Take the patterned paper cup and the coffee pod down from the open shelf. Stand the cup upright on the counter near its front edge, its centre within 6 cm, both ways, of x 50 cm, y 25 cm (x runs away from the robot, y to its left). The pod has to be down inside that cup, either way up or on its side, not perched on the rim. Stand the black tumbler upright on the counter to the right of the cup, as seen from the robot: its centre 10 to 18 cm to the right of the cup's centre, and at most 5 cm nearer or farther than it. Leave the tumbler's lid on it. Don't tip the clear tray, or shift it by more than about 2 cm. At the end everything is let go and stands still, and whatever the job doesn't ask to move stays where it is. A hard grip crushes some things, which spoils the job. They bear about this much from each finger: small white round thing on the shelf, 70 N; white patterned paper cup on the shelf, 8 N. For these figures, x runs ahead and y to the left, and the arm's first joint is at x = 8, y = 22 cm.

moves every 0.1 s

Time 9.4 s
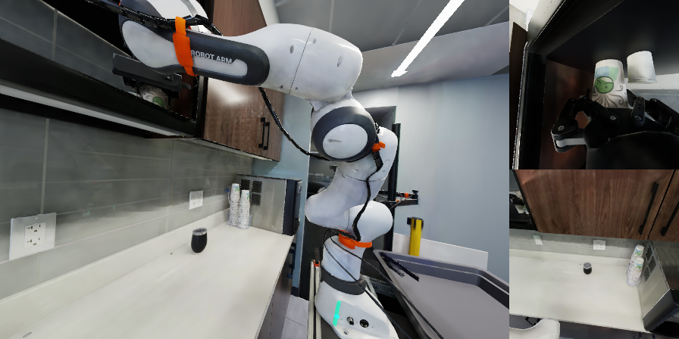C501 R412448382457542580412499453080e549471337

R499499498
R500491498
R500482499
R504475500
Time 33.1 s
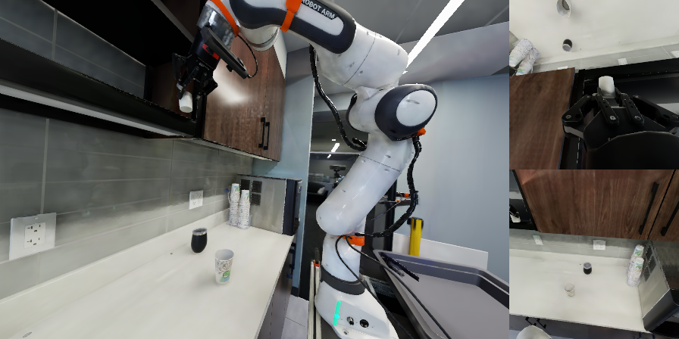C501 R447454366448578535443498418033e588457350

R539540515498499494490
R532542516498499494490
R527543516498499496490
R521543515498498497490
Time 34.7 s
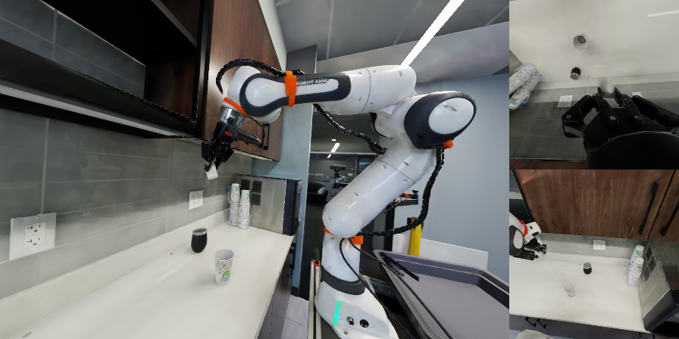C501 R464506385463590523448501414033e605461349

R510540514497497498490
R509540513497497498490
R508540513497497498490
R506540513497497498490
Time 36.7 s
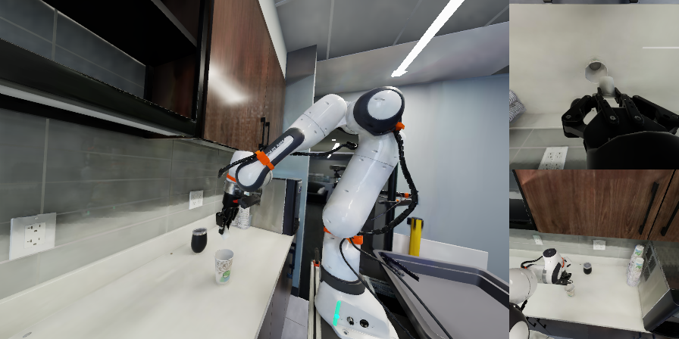C501 R476572406481598508457499410033e587454365

R501518514500498498490
R501516513
R500513513
R500511512
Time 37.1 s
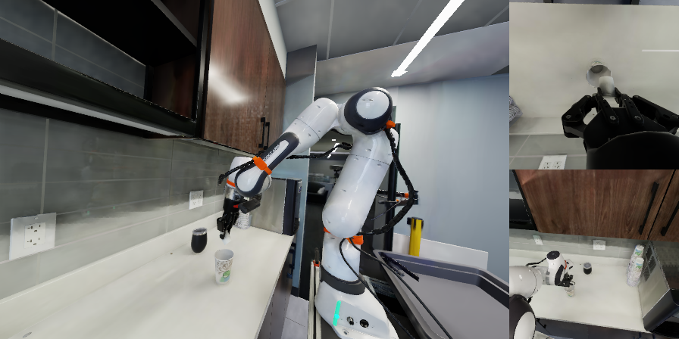C501 R477578407483598507458499409033e583453368

R500508512501499499490
R500507511
R499506511
R499506512
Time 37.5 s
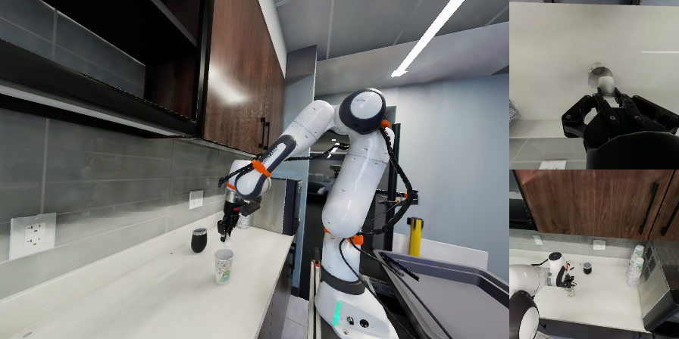C501 R478581409484599506459499409033e580453370

R499505511
R499503510
R498500509
R498498508
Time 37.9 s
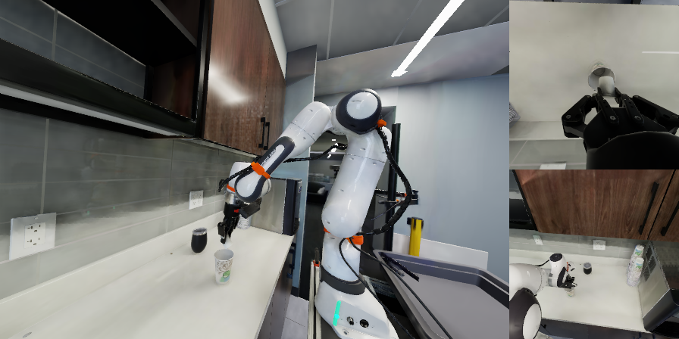C501 R478583409484599506459499409033e579453371

R498497508
R498496508
R498496508
R498497507
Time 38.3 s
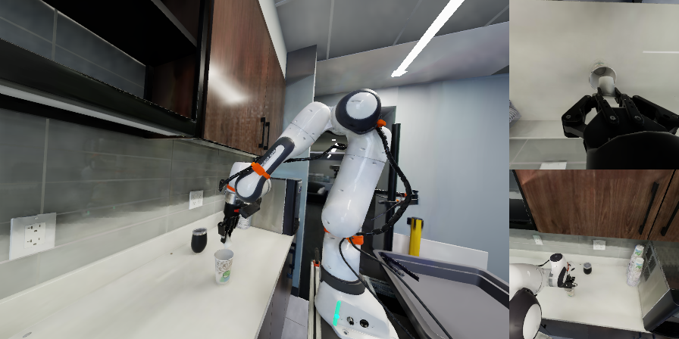C501 R478583410484598507459499409033e578453371

R498497505
R498497503
R498498501
R498498500
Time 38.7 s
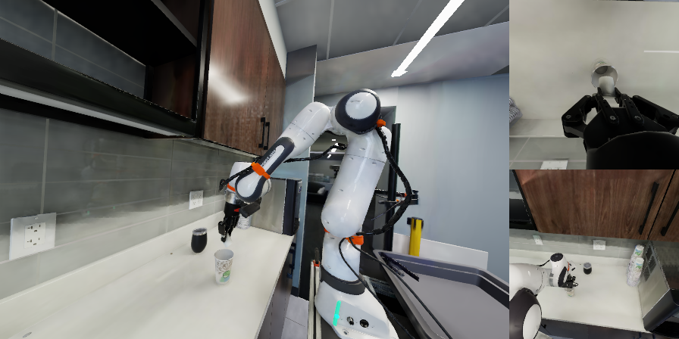C501 R478583411484598507459500409033e578453371

hold
hold
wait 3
R501510498
R501521498
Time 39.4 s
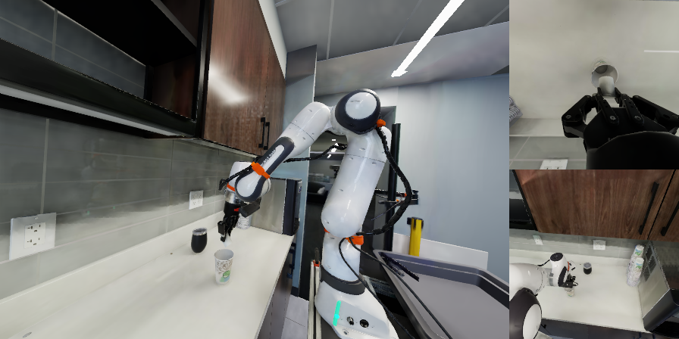C501 R477583411484598507460500409033e578453372

R500533498
R500541498
R500536497
R500533496
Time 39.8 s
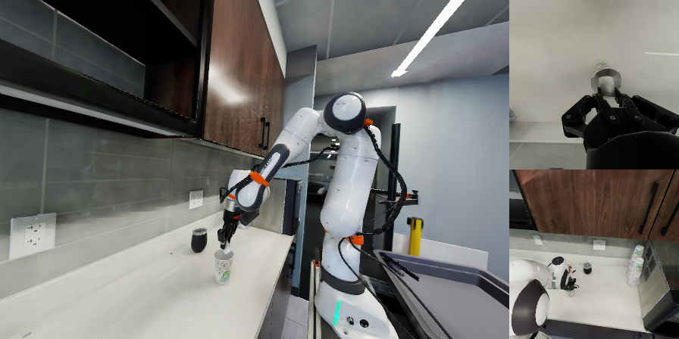C501 R478592412484598507462501408033e571454376

R499529496
R499526496
R500523496
R500520496
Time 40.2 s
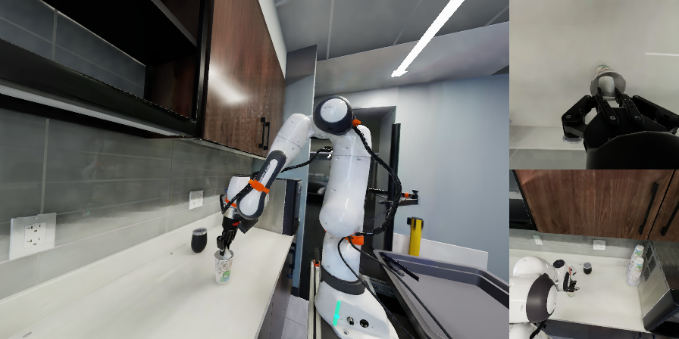C501 R477598412484599507462501408033e566455381

R500517496
R500515496
R500513496
R500513496
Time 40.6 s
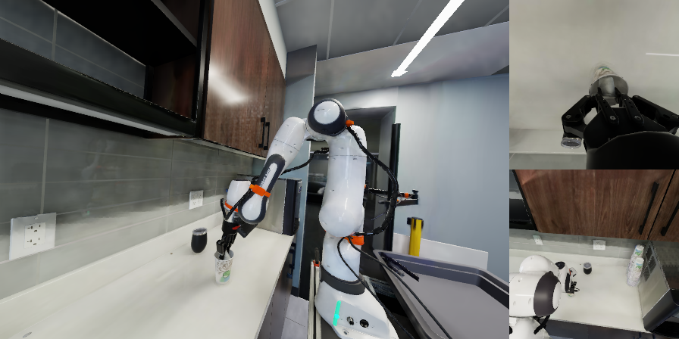C501 R477602411485599507462501408033e563456384

R500513497
R500510497
R500507498499503500490
R500505498499503500490
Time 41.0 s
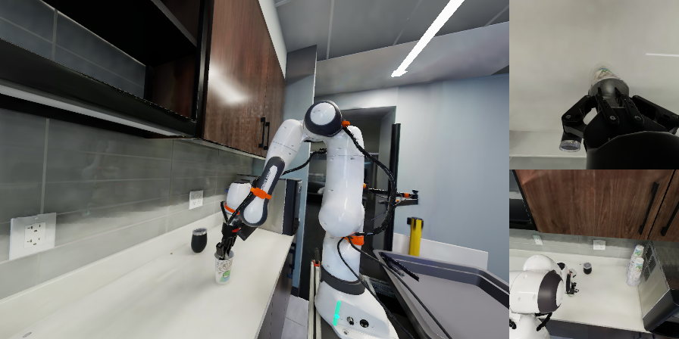C501 R478604411485599507462501408033e561457386

R499503499499503501490
R499502499499503501490
R499502499499503501490
R499502499
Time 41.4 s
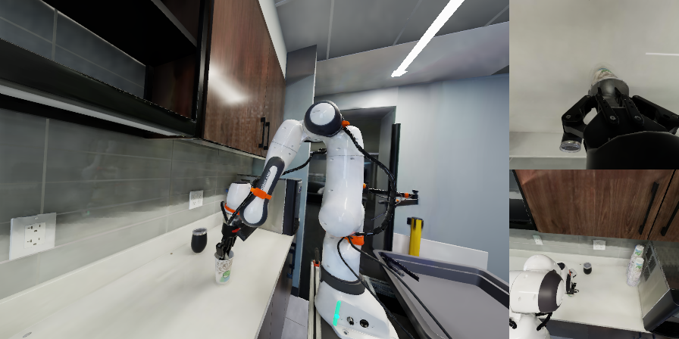C501 R478604411485599507461501408033e561457386

R499502499
hold
hold
hold
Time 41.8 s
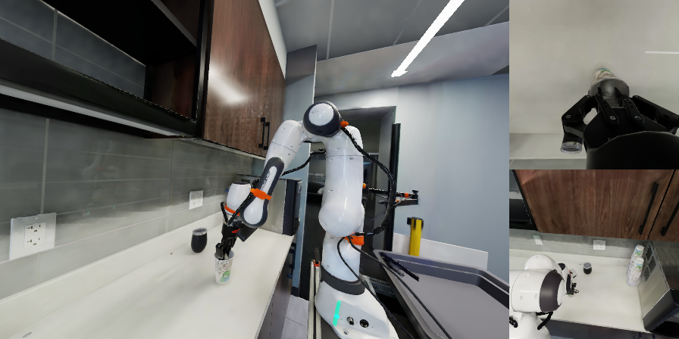C501 R477605410484599507459500409033e561457387

R500499500500500500514
R500499500500500500509
R500499500500500500509
hold
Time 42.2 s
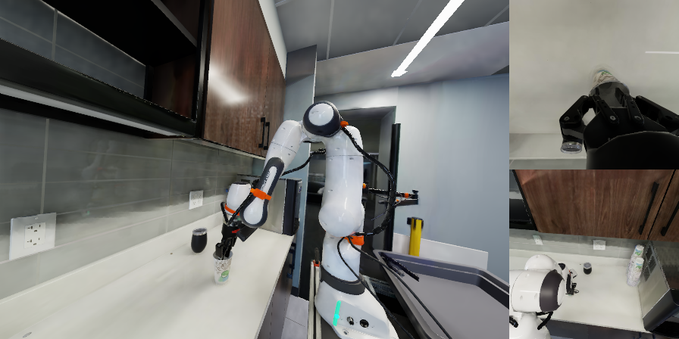C501 R477605411484599507459500409043e561457387

hold
hold
hold
hold
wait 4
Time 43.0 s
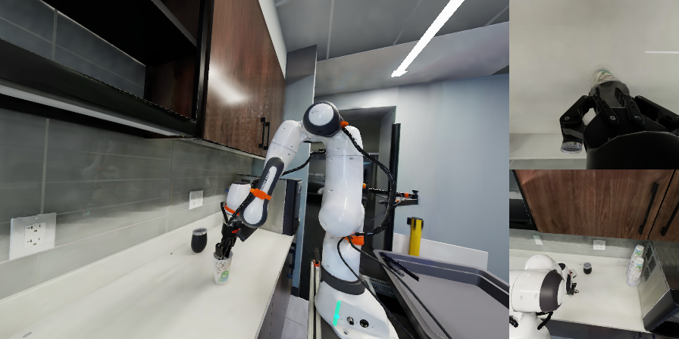C501 R477605410484599507459500409042e561457387

hold
hold
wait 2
R501488500501499500495
R501477500501499500495
